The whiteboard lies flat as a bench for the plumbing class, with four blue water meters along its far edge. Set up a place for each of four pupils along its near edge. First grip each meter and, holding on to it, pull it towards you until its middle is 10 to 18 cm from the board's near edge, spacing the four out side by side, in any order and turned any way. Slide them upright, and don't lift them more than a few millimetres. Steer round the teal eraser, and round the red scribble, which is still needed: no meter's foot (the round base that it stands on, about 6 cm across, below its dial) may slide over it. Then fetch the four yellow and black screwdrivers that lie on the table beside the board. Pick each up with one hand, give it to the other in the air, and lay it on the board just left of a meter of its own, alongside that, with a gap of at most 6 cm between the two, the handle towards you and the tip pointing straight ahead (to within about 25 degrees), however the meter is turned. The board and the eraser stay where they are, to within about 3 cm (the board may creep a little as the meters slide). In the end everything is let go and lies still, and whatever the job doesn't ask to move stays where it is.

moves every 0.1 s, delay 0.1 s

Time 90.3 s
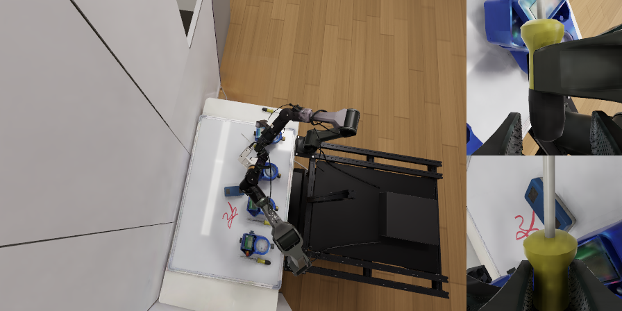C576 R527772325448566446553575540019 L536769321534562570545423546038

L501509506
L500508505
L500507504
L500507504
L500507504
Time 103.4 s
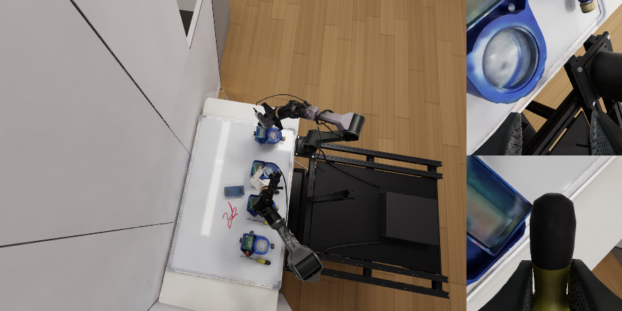C576 R538778364456589516438458566019 L549772294533571562547431555038

R492489467509477508490 L488473524523513501500
R493489467509477509490 L489473524523513502500
R494490473507481508490 L492478519518509502500
R494491479506484507490 L495483513513506501500
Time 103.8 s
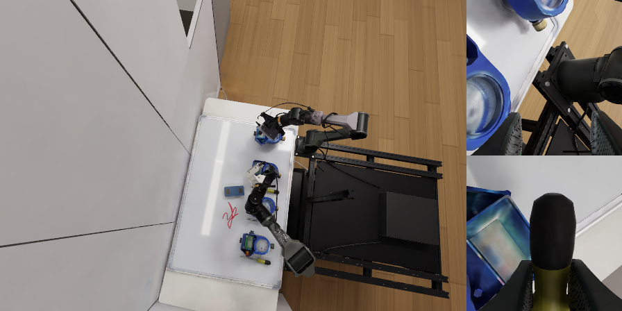C576 R536776352447584510427449545019 L545765301542557571554422531038

R495491477506483507490 L497488508508503500500
R495490471507480508490 L498491505505501500500
R496490467507478509490 L498492503503500500500
R497490467508477509490 L498492503
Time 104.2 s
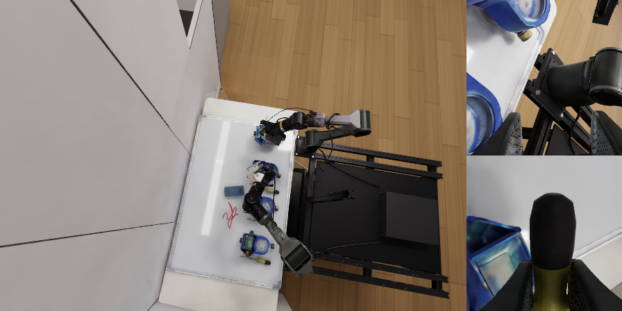C576 R536775343441581503422443526019 L544764303544553573555420524038

R498490470507479509490 L498493503
R498489474506481509490 L499493503
R499489476505483510490 L499494502
R500489476505483510490 L499496501
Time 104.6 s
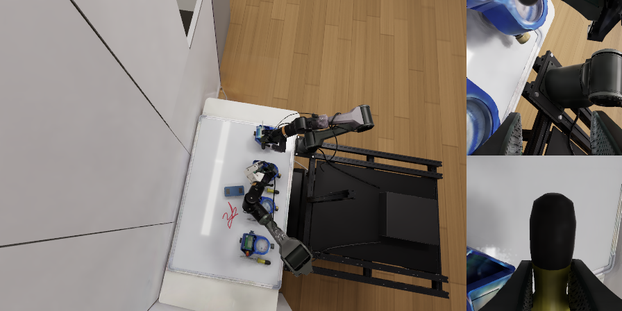C576 R537774333436577494423436503019 L544763303544552573555420523038

R502488475505482511490 L499498501
R503487473505480512490
R503487477505482511490
R503488481504485510490
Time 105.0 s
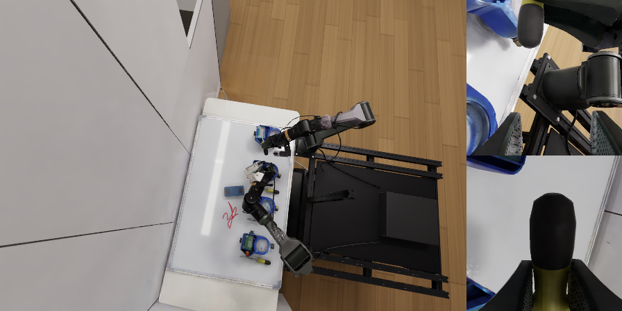C576 R538772326432572485429431487019 L544762304544551574555420523038

R503488483502487510490
R503488484502488510490
R502488486501490509490
R502489488501492508490
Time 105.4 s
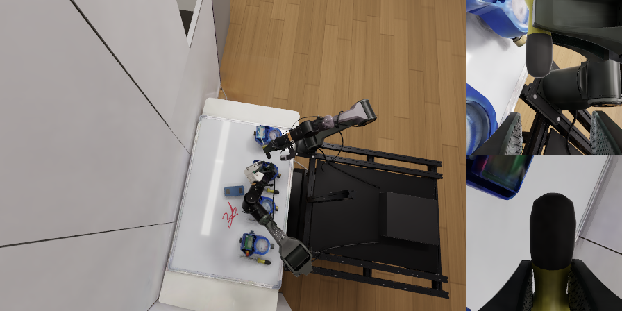C576 R541771320429567476440426470019 L544762304544551574555420523038

R502489490501493507490
R502489491501493508490
R502489492501493508490
R502490492501493508490
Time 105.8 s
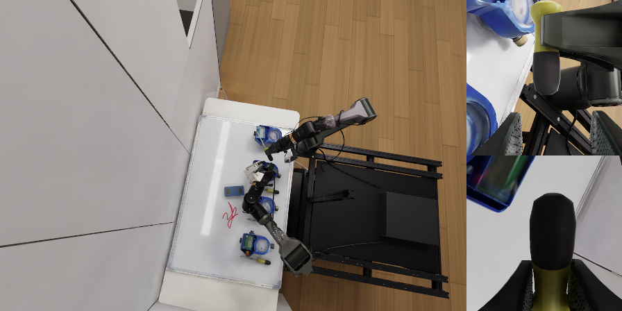C576 R542769317428564472446424465019 L544762304544551574555420523038

R501490492500494507490
R500491494500496505490
R499492496499498504490
R498492497498499503490
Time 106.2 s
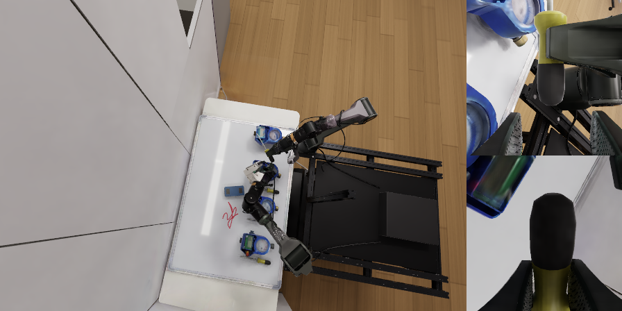C576 R543769315427561469452422460019 L544762304544551574555420523038

R498492498498499503490
R498493499499500503490
R498493500499501503490
R498493500498501503490
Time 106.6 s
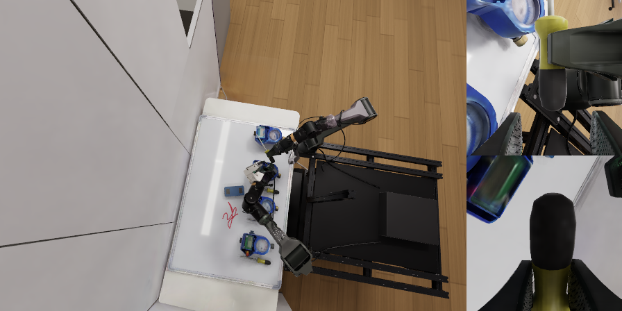C576 R543768315427560467453421460019 L544762304544551574555420523038

R498495500
R499497499
hold
hold
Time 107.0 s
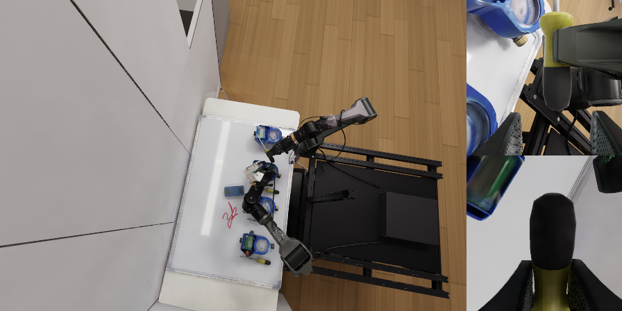C576 R543767314426558466455420460019 L544762304544551574555420523038

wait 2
L506503508501498500500
L510506514502496500500
L511507515502496500500
L509509515501497500500
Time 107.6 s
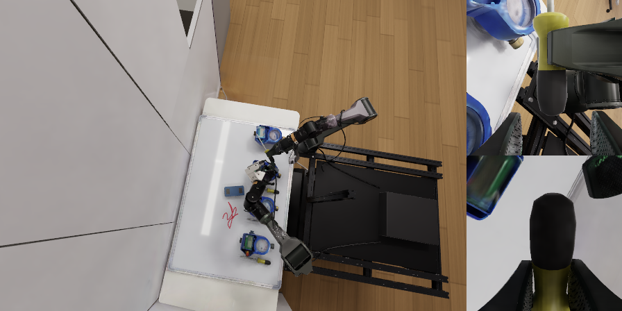C576 R543767314426558466455420460019 L546762306543550575555419522038

L506509513
L506510511
L505508510
L505507509
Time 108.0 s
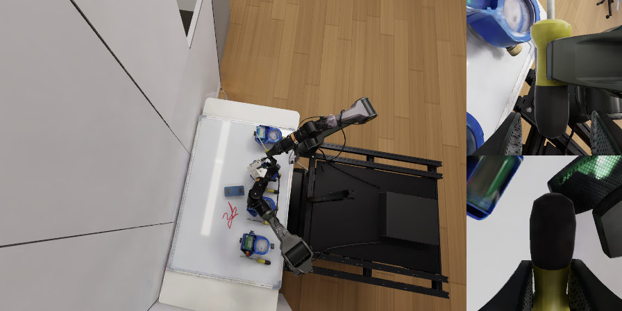C576 R543767314426558466455420460019 L548765310542549576554419522038

L504506509
L504505509
L504504509
L502502507
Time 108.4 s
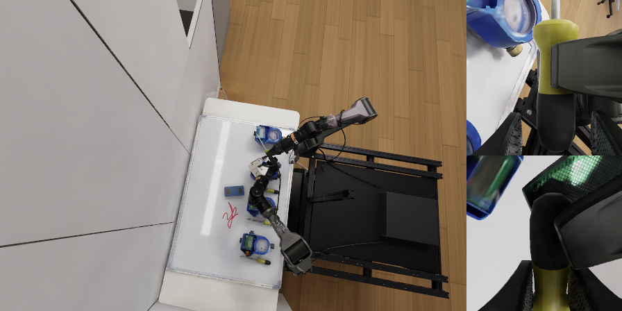C576 R543767314426558467455420460019 L549767312542549576554419523038

L501501505
L500500503
L500500503
L500500503
L500500502
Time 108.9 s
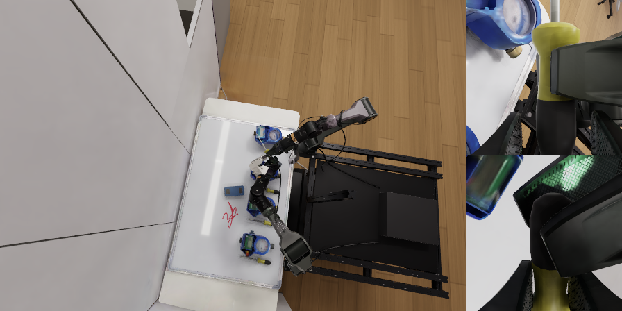C576 R543767314426558467455420460019 L550767313542549576554419523038

hold
hold
hold
L501500500500500501462
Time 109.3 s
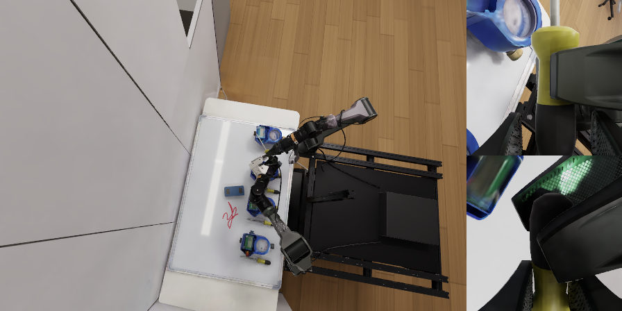C576 R543767314426558467455420460019 L549767314541549576554419523038

L500500500500500500462
L500500500500500500478
L500500500500500500480
L500500500500500500480
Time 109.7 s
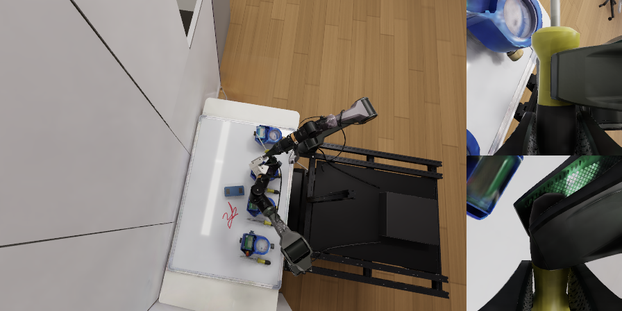C576 R543767314426558467455420460019 L549767314541550577554419523021

L500500500500500500480
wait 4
R500500500500500500520
R500500500500500500520
R500500500500500500516
hold
hold
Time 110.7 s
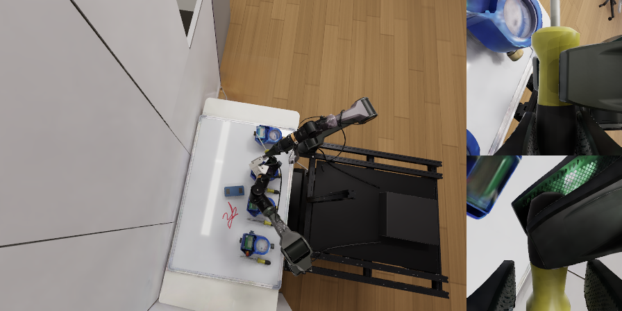C576 R543766314425558467456420460038 L549767314541550577554419523021

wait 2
R507496504
R513490507500501499500
R515487512499504496500
R514485515497508493500
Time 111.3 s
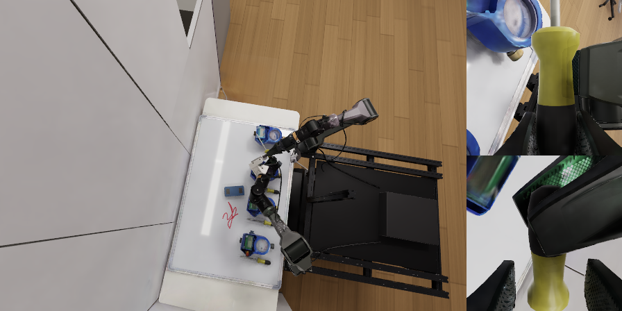C576 R545764316425557467456419462038 L549767314541550577554419523021

R502489517495514491500
R493496516493517489500
R486500516492519489500
R483503516492520490500
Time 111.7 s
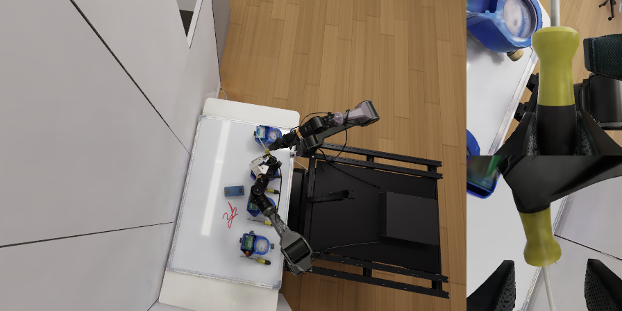C576 R545760321425561474444420476038 L549767314541550577554419523021

R483503517491520491500 L498497494499498501490
R484502519491521492500 L496495488497495501490
R486501520491520493500 L494491476494491502490
R487501520491520493500 L492486466492488503490
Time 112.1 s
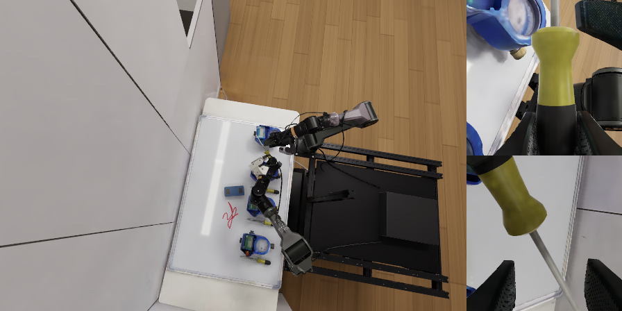C576 R540760325426565482435424497038 L549768313540550577554420525021

R490502522491520493500 L495486465489487504490
R492502523490521494500 L499489468486487505490
R495502522491519495500 L504494480486489505490
R496502521492517495500 L509497490487492505490
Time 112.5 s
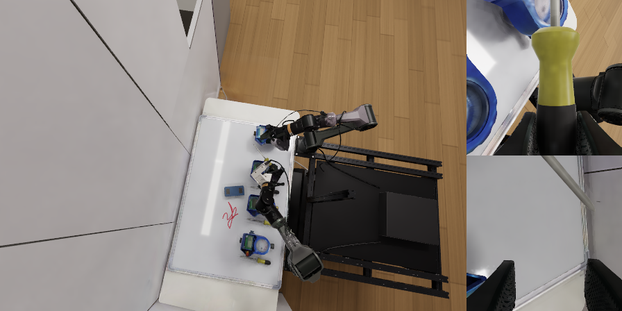C576 R535760332427568493433430525038 L549764302528562574552426543021

R498502522492517496500 L511499501488493506490
R499501523490519496500 L512497508489493507490
R500501524489520496500 L512498516490492508490
R500501524488520496500 L511502520490491507490
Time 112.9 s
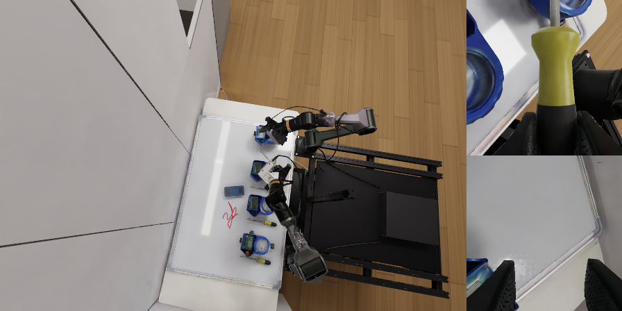C576 R534760340428569501439436546038 L555764302520574565553436556021

R501501524488520497500 L510509525490489507490
R502501524488520497500 L510512527491487507490
R502501524487520498500 L509517527492485507490
R502501524487520498500 L508520526493484506490
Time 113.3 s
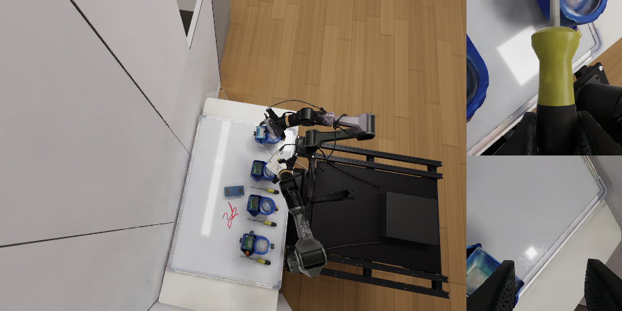C576 R534760349430571509451444567038 L560767310508581558551447568021

R502501524487520498500 L505525525493483506490
R503501524488520498500 L502528524494483505490
R503502524488520499500 L500530521495482505490
R503502524488520499500 L499531520496482504490
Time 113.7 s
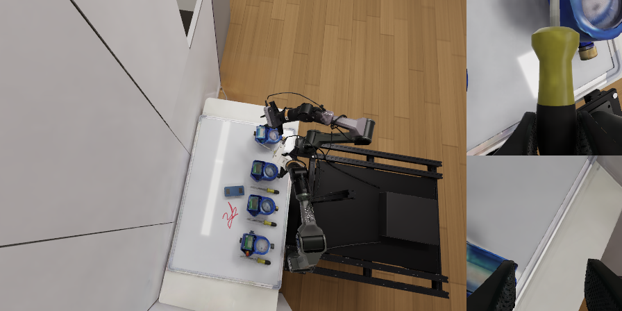C576 R534760358433573515470455584038 L564777319495586550540455580021

R503502524487520499500 L500531520497482504490
R503502525487520499500 L501531520497483505490
R502502522488518499500 L501527519498485505490
R502502520489516499500 L501523517499486506490
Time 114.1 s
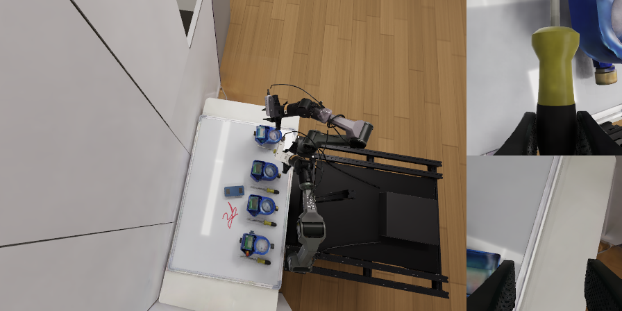C576 R535760367437575521492467594038 L566789325484588544526461588021

R502502519489515499500 L500521515501487506490
R503502519489514499500 L500520514502488506490
R503502518489514499500 L500522512502490505490
R503501518490514499500 L499523510502492505490
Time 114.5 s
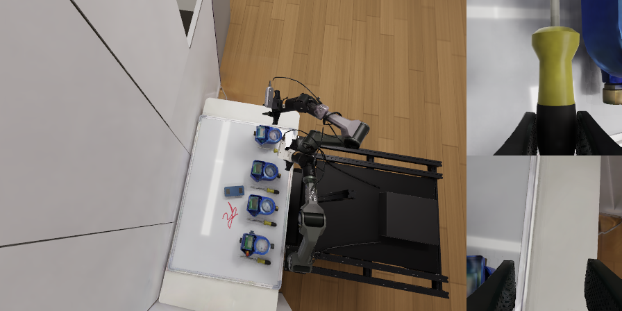C576 R536761374442578523510479597038 L568799330474588540515462591021

R503502518490515500500 L497525507501495504490
R503502518490514500500 L496524506502497503490
R503502515491512500500 L496520505502499503490
R502501509493507499500 L496512504502500503490
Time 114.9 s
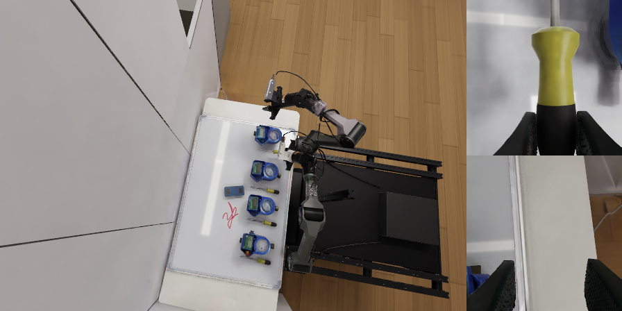C576 R537761381445580525527489596038 L569808331470587538511463592021

R502501507494506499500 L496510503502500503490
R502501507495505500500 L496510502
R502501507495505500500 L496510502
R501501506495504499500 L497509502
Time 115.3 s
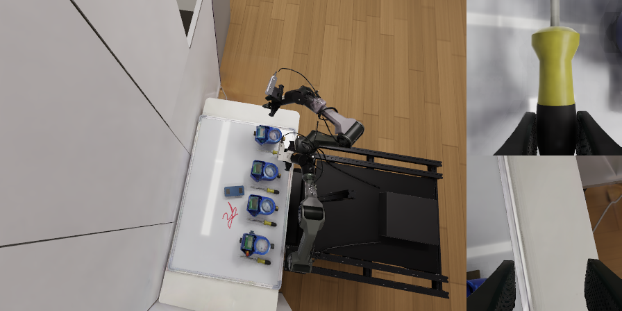C576 R538761385446581525536495593038 L569812332470587539511462592021

R501501505496503499500 L497508502
R501502505496503499500 L497507502
R501501505496503499500 L497507501
R501501504496503499500 L497507501
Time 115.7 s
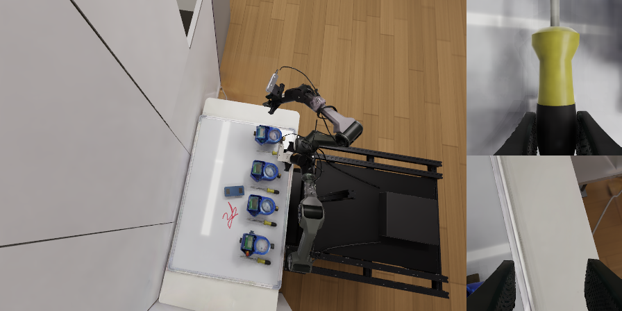C576 R538761387447581525540498592038 L569816332469587539510462592021

R500501502497502499500 L496504501
L496501502
L496499502
L496498502
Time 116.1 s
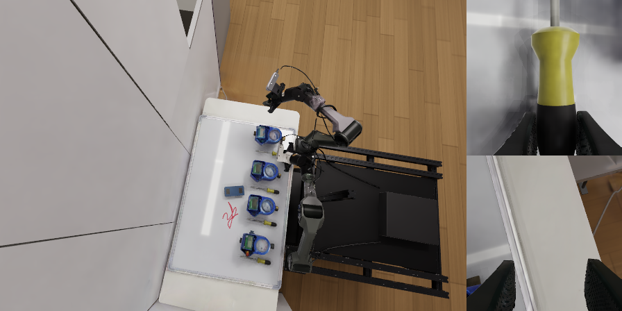C576 R538761388448582525543501590038 L569818331469587539511462592021

L496498502
L496498502
L497499501
L498499501
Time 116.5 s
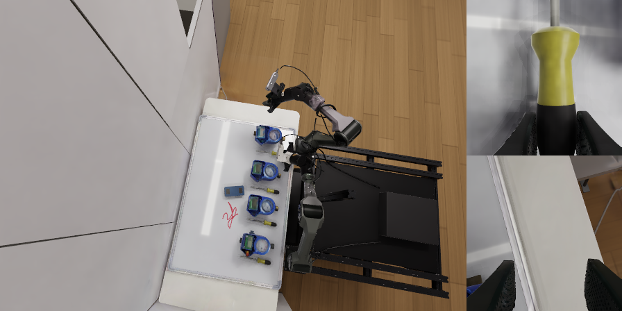C576 R538761388448582524543501590038 L568817332468586540511462592021

hold
hold
hold
L500500500500500499518
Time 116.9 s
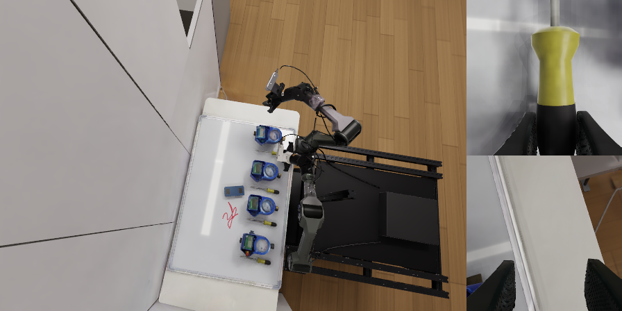C576 R538761388448582523543501590038 L568817332468586540512461592021

L500500500500500499518
L499500500499500500514
hold
hold
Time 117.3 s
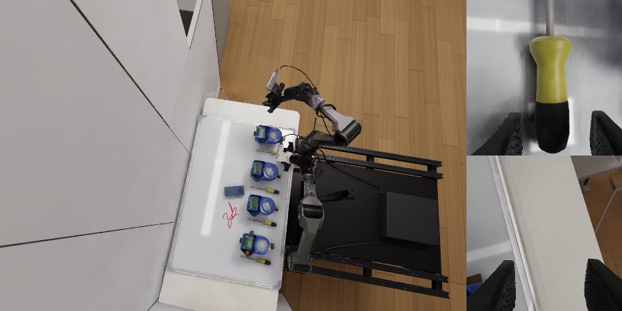C576 R538761388448582523543501590038 L568817332468586541512461591038

hold
L500502498
L499482498
L499461498
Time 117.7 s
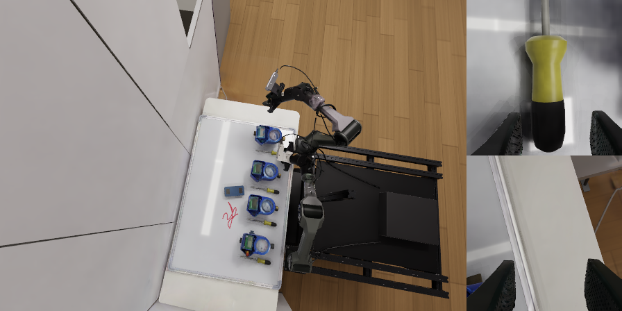C576 R538761388448582523543501590038 L568817333468586541512461591038

L499444499
L500433500
L500431499
L501433497
